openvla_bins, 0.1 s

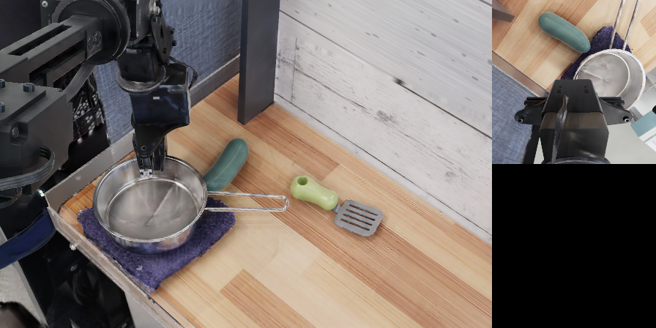R -84 -8 620, 1 68 74, 3 74 -68, 6. Camera 528, 0 -61 -79

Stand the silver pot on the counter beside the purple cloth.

129 121 122 129 128 128 0
